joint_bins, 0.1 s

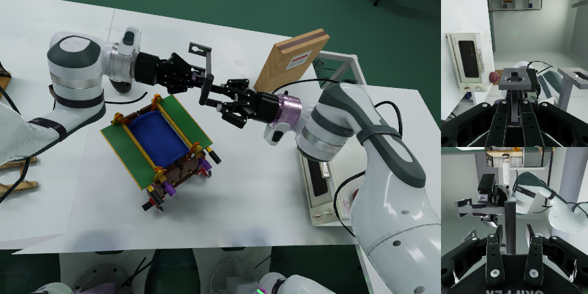R joints -30 -15 35 -128 106 97 64, 500 -59 432, 12 99 5, -99 12 0, 41. L joints -20 13 0 -100 -91 100 23, 562 -35 403, -12 -99 -6, -1 -6 100, 10. Camera 150 11 868, 43 -18 -89, -2 -98 19

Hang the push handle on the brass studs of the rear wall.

128 129 128 129 128 128 128 122 128 127 128 127 128 128 128 0
